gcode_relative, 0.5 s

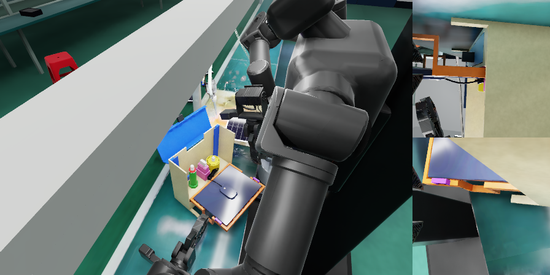R 91 -62 137, -32 17 -93, -21 -97 -10, 33. L 203 208 57, -5 -100 -3, 3 -3 100, 13. Camera 47 545 788, 29 -67 -69, -92 -40 0

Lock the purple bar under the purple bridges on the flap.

T1 G91 G1 X57.7 Y-73.3 Z15.5 A1.0 B-2.1 C-6.7 S31.8
T2 G91 G1 X0.0 Y0.0 Z0.0 A0.0 B0.0 C0.0 S14.2
